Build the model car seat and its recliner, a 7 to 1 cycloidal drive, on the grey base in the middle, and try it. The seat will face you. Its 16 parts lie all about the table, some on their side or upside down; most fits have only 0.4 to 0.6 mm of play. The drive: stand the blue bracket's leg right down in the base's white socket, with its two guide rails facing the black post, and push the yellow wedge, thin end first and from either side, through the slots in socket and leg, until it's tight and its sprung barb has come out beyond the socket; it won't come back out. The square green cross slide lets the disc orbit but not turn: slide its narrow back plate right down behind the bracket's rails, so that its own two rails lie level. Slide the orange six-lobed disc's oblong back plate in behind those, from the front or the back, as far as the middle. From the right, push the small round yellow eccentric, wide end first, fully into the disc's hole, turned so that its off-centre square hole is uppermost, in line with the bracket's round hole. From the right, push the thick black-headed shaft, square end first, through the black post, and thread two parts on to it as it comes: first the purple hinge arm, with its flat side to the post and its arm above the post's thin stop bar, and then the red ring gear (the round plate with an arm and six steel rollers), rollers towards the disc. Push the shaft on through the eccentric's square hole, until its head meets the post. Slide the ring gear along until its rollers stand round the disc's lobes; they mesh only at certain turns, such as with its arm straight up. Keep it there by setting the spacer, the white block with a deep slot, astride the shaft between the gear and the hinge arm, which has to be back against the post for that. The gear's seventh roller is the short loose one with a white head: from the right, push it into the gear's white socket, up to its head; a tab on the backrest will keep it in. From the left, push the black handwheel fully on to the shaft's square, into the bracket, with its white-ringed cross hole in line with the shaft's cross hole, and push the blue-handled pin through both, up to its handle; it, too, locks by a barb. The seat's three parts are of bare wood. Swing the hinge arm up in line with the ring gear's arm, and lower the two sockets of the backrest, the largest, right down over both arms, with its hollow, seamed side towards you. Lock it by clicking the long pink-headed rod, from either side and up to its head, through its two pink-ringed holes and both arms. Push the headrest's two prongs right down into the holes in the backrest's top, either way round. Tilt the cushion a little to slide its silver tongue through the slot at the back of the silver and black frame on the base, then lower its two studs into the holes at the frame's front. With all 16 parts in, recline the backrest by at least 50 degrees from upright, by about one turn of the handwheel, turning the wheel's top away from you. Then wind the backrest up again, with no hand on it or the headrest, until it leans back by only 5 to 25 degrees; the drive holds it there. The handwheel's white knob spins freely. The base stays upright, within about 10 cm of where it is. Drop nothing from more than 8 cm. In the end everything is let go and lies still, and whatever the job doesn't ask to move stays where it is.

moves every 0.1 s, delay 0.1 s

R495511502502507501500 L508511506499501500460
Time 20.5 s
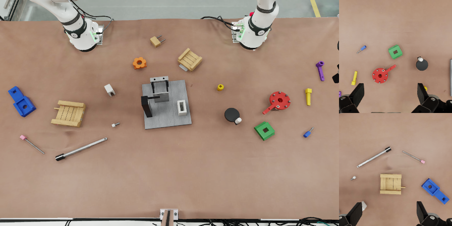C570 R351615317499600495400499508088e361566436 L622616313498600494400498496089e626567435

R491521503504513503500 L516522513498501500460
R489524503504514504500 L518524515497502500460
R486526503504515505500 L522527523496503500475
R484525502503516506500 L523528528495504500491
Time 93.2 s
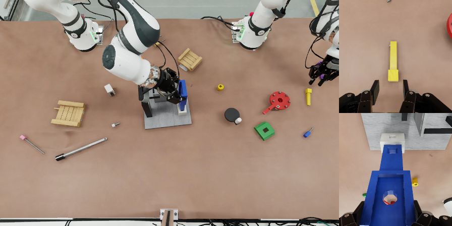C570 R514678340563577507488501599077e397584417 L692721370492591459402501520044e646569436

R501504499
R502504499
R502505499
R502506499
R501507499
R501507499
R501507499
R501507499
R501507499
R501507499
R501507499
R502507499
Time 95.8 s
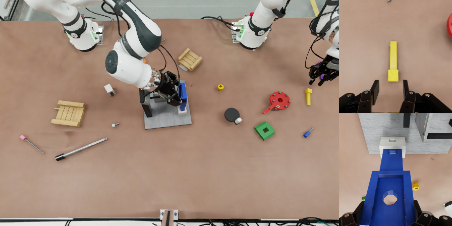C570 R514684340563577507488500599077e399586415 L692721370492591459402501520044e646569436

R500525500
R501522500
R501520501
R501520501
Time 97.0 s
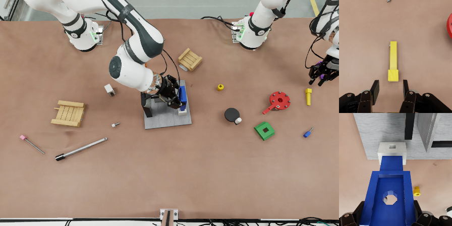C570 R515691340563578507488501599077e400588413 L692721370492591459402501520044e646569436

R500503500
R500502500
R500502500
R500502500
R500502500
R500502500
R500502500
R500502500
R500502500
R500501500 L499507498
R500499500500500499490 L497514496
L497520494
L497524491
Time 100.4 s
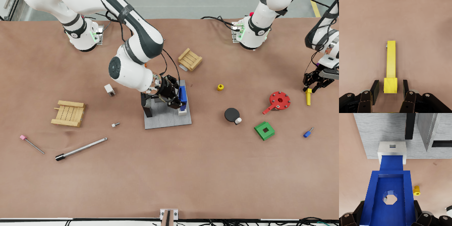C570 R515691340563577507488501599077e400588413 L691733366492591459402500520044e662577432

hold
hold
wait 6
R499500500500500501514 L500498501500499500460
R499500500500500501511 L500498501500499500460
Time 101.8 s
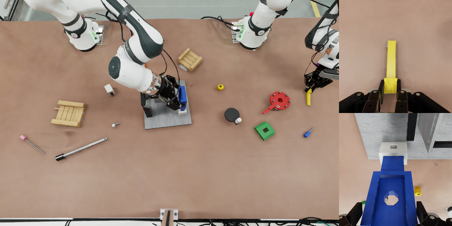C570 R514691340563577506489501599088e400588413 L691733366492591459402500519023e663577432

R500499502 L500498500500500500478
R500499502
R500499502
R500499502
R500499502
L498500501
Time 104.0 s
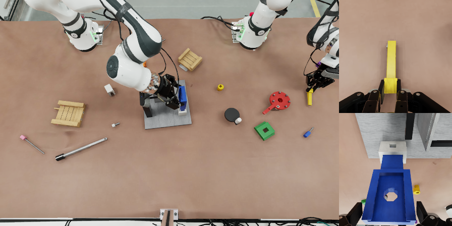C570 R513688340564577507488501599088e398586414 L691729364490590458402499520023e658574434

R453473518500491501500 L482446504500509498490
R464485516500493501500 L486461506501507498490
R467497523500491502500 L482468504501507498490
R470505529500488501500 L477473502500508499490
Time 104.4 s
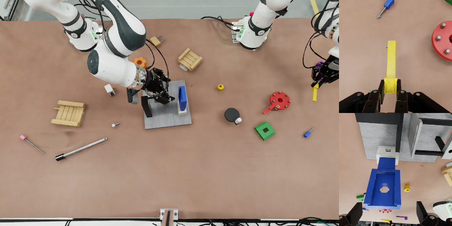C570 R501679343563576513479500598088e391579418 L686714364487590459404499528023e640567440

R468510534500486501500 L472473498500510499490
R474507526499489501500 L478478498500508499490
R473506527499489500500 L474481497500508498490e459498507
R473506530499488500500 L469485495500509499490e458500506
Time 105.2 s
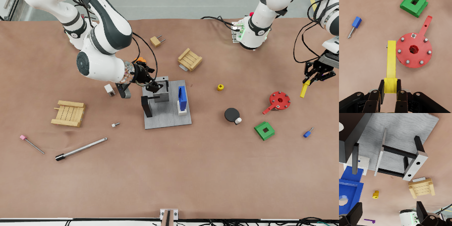C570 R486685361556577530454499589088e385574424 L666704363479591464411497545023e617565446

R470508534499485500500 L462490489497508500490
R474507526499489501500 L469492489497507499490
R473508527498488501500 L467492488496507499490
R471509528498486502500 L464493487496507499490
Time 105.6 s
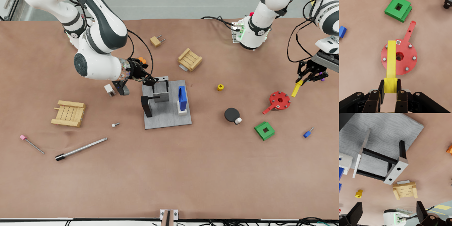C570 R479688371553575539442499582088e383573426 L656702362476591466415497552023e610566448

R467511533498484502500 L458493486496508500490
R471509525498487503500 L467494488496507500490e476506507
R470510525497487503500 L467494488496507500490e475507506
R468512527497485503500 L465494488496508500490
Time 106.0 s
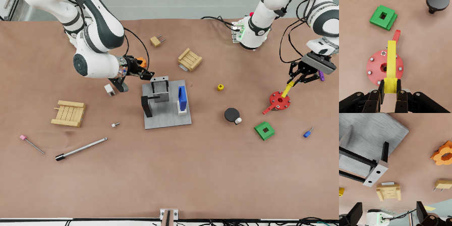C570 R472691380549574546432499573088e381571428 L644701361472590467419496559023e604567451

R465514531497483503500 L461494487496509500490
R471511524497487503500 L469495487496508500490
R471513523497487503500 L466495487496508500490
R469515525497485502500 L463496486496508500490
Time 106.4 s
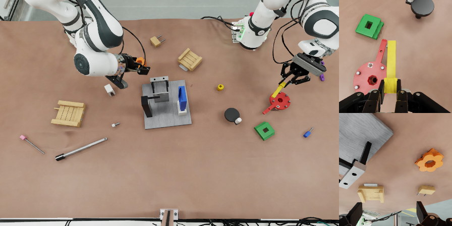C570 R465695389542575552422500563088e380570430 L634701359469590470425496566023e599568453

R466518528497483502500 L456496485496509501490
R471514521497486503500 L464495485496507501490e487505505
R473520519497486503500 L463494484495507501490e487505505
R475525518497485503500 L460493482495508501490
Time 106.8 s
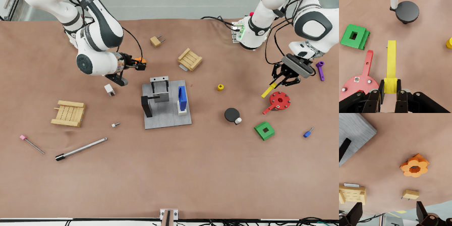C570 R457700398535575557414500552088e380570431 L623702359467590473431496572023e596569456

R474531519497483502500 L454493480495509501490
R480527512498486502500 L463492481495508502490
R486533508498486502500 L461493480495508502490
R491539504498486502500 L458493480496508503490
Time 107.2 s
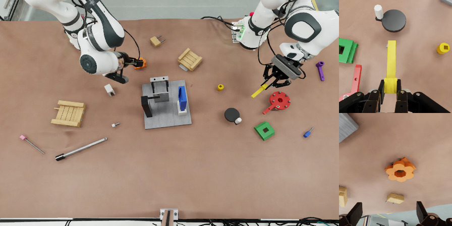C570 R451706405527575561408500540088e381570430 L612702358465590475437497578023e594570458

R493547503497485502500 L451494479496509503490e497501496
R496540500497488503500 L459494480496506503490e498501495
R500535500497492503500 L457495480496507504490
R504529499497495502500 L455495479496508504490
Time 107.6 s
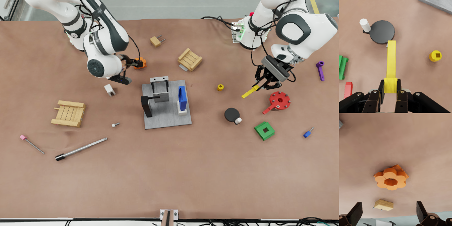C570 R448714409520574564405500530088e384573425 L601702356463590478444498583023e592571458

R506526499497496502500 L449495478496509504490
R506521497497497502500 L458495479496506505490
R505516495497498501500 L455497478496506506490
R505513493497498501500 L453499477496507506490e517493476
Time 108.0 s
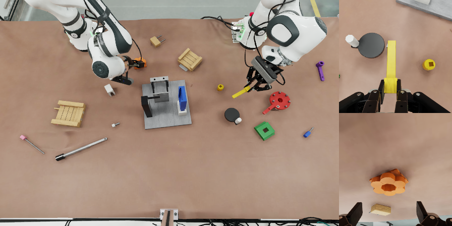C570 R448719412518575564404499528088e386575423 L590702355463591481452499588023e590572458

R504511492497498501500 L446500476496508507490e521492470
R504510492497498501500 L456498476496506507490
R504510492497498501500 L455498475496506508490
R504509493498498501500 L453499474496507508490
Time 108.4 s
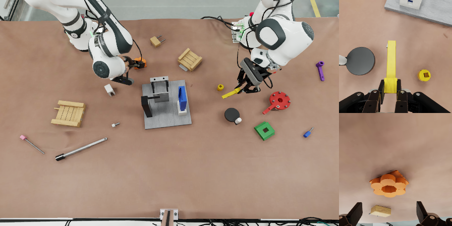C570 R448720411518575563404500528088e386575422 L580704354462591484460499592023e590572455

R503507494 L446500474496508509490
R503504495 L455496475496507509490
R502502497 L454496474496507510490
L454499474495508509490
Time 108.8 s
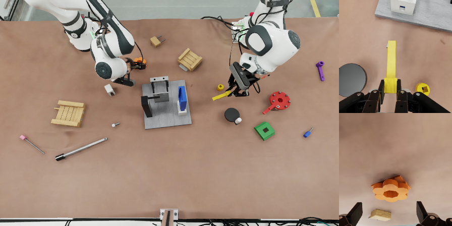C570 R449722410516576563403500526088e387577421 L569709352461591488466498594023e589573449

L449503474495510509490
R499498500 L458499476494509508490
R499498501 L465507477494509507490
R499498501 L469517477494510506490
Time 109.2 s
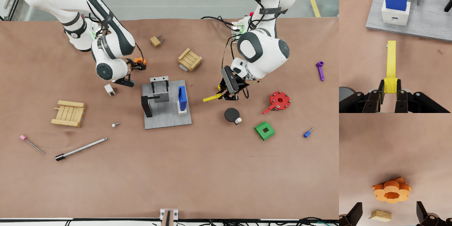C570 R449723409516576563403500525088e388577420 L558713351456590492474496596023e586576443

R499498501 L469525477494511505490
R499498501 L475520477494509504490
R499498501 L473516475494507503490e477522482
R499498501 L471510475494506504490e483518485
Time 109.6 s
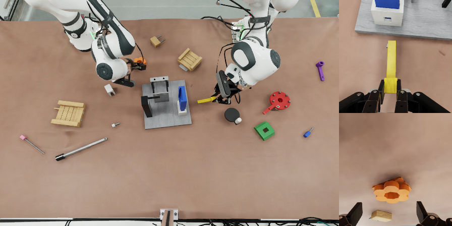C570 R449723409516576563403499526088e388577420 L553721351455589496482495598023e578582439

R499498501 L467505476494506505490
R499498501 L468500477494505506490
R499498501 L472497477494504506490
R499498501 L474493478494503506490
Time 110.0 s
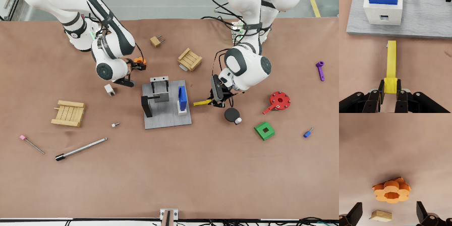C570 R449723409516576563403499526088e388577420 L548727350456590498486495599023e572587436

R499498501 L475490478494503507490
R499498500 L475487479494502507490
R499498500 L475486479494502507490
R499498500 L474485479494502507490
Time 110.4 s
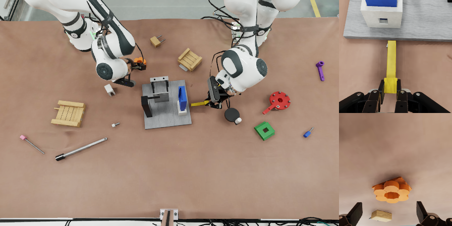C570 R449723410516576563403499526088e388577420 L546729349456590498487496599023e570590436

R499498500 L475485479494501506490
R499498501 L478486480494501506490
R499498501 L481486480495500506490
R498498501 L483486481495500506490
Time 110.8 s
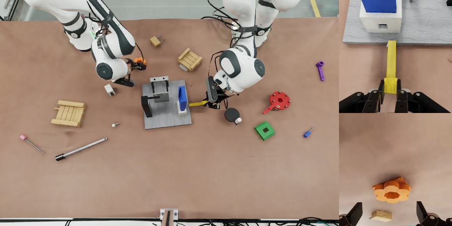C570 R450722409516576563403499526088e388577420 L543729349456590498488496599023e570590436

R498499501 L483486481495500506490
R498500501 L483486481495500506490
R498500501 L486488484495501505490
R498501501 L492492489497501504490
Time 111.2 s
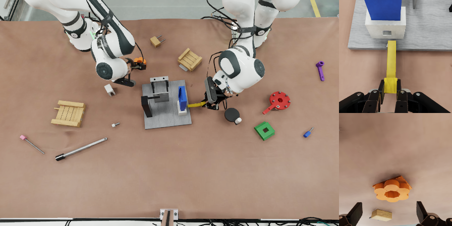C570 R450722409516576563403499526088e387577420 L540727346453588496488498599023e570590436

R498501501 L497495495498501502490
L499497499
L499498502
L499498503
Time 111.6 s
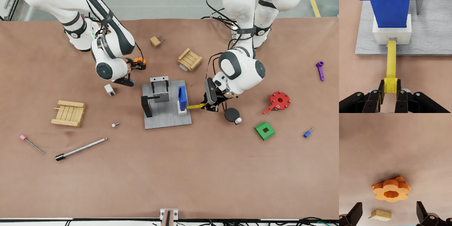C570 R449722410516576563403499526088e387577421 L539726343451587494488500599023e570590435

L499498503
L500498502
L500498502
L500498502
L500498502
L500498502
L500498502
L501498502
L501499502
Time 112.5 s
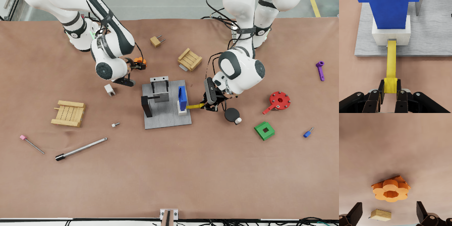C570 R449722410516576563403499526088e387577421 L539725343451587495489500599023e570590435

L502500502
L502500502
hold
hold
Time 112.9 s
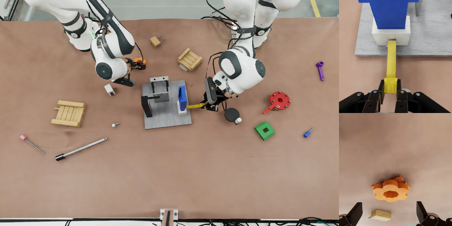C570 R449722410516576563403499526088e387577421 L539725344451587494488500599023e571590435

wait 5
L500502498
L499503497
L499503497
L498503497
L498503497
L498503497
L498503497
L497503497
L498503497
L498502496
L499502496
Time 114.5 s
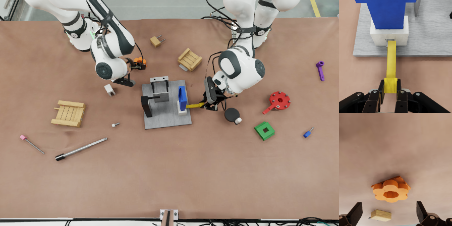C570 R449722410516576563403499526088e387577421 L539725344451587495489500599023e571589435

L500502496
L500503497
L501503497
L501504497
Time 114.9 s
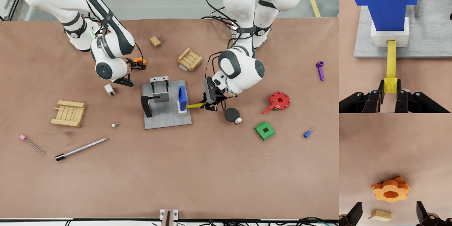C570 R449722410516576563403499526088e387577421 L538725344450587495489500599023e571590435

L501503498
L500502499
hold
hold
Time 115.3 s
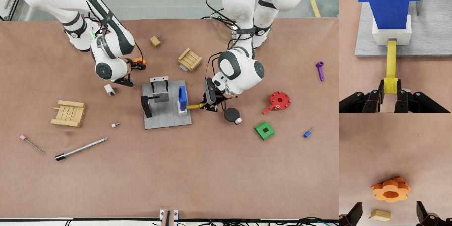C570 R449722410516576563403499526088e387577421 L539726343451587494489500599023e570590434

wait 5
L499499501
L498499501
L497499500
L497499500
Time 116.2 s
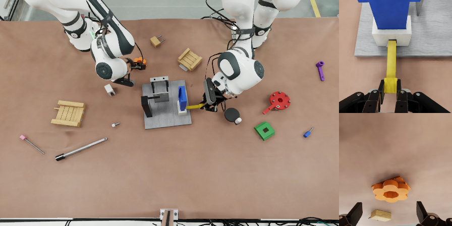C570 R449722410516576563403499526088e387577421 L538726343451587495488500599023e570591434

L496500500
L496500500
L496500500
L495500500
L494500500
L494500499
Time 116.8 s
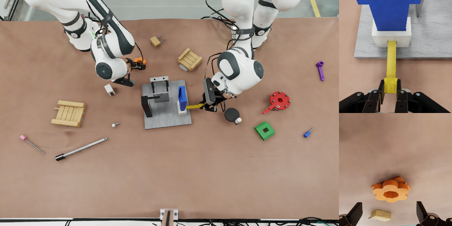C570 R449722410516576563403499526088e387577421 L537726343451587495488499599023e570591435

L495500499
L498501499
hold
hold
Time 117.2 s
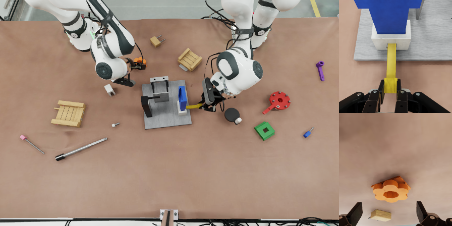C570 R449722410516576563403499526088e387577421 L536726343450587495489499599023e570591435

hold
hold
hold
hold
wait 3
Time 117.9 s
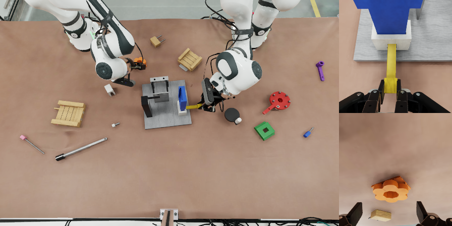C570 R449722410516576563403499526088e387577421 L536726343451587495489499599023e569591435

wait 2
L498500500
L495500500
L489500499
L484499498
L480499498
L479499497
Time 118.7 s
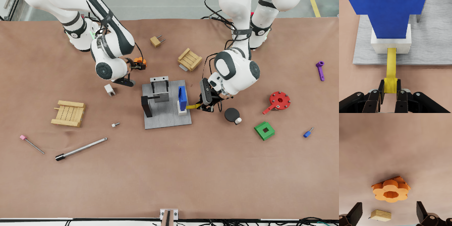C570 R449722410516576563403499526088e387577421 L533726343451587495488499599023e568592435

L479500497
L480500497
L486500498
L488500498
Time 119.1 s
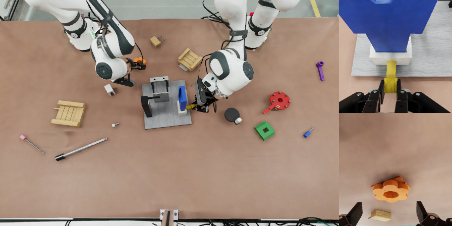C570 R449722410516576563403499526088e387577421 L527725342451587495488499599023e566593436

L489500499
L490500499
L491500499
L489500498
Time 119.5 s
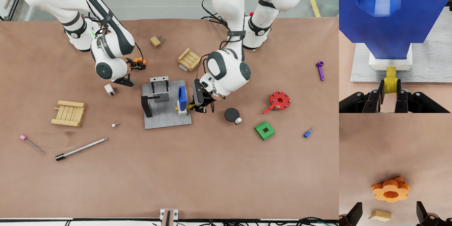C570 R449722410516576563403499526088e387577421 L525725342451587495488499599023e566594436

L486500498
L485500498
L484499498e500501497
L483499498e500502497
L483499498
L484499498
L485499498
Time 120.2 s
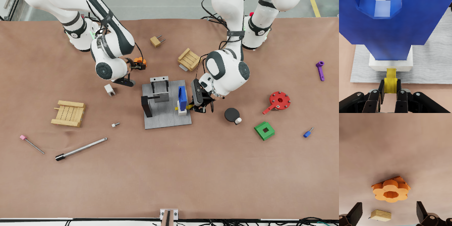C570 R449722410516576563403499526088e387577421 L524726342451587494487500599023e565595436

L485499498
L485499498
L485499498
L485499498
L485499498
L485499498
L485499498
L485499498
L485499498
L485499498
L493499499
L500500500500500500490
L500500500500500500530
L500500500500500500530
L500500500500500500530
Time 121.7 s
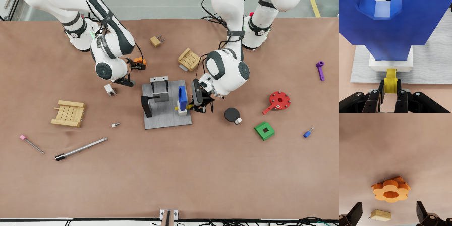C570 R449722410516576563403499526088e387577421 L524726342451587494487500599028e565595436

L500500500500500500519
L501499500500500500506
L502498500
L502497500
